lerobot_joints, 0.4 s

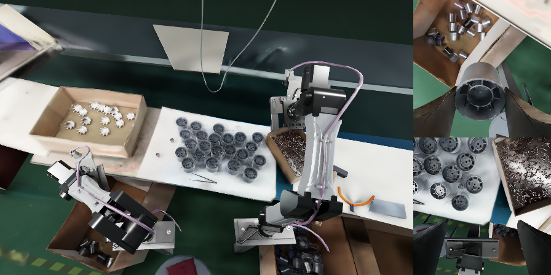R joints -10 85 111 -87 -5 -10, 273 -270 313, 49 0 -87, 2 -100 1, 87. L joints 56 70 41 -37 16 35, 161 416 67, 45 17 -88, 31 -95 -2, 55. Camera -132 18 927, 51 -3 -86, -4 -100 2
{"right_j1.pos": -10.4, "right_j2.pos": 84.8, "right_j3.pos": 111.1, "right_j4.pos": -87.5, "right_j5.pos": -5.4, "right_j6.pos": -10.5, "right_grip.pos": 100, "left_j1.pos": 55.8, "left_j2.pos": 69.9, "left_j3.pos": 41.1, "left_j4.pos": -37.2, "left_j5.pos": 16.2, "left_j6.pos": 34.6, "left_grip.pos": 63}

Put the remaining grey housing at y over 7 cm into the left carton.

{"right_j1.pos": -10.4, "right_j2.pos": 84.8, "right_j3.pos": 111.1, "right_j4.pos": -87.5, "right_j5.pos": -5.4, "right_j6.pos": -10.5, "right_grip.pos": 100, "left_j1.pos": 76.9, "left_j2.pos": 91.1, "left_j3.pos": 43.8, "left_j4.pos": -20.9, "left_j5.pos": 12.3, "left_j6.pos": 25.3, "left_grip.pos": 61}
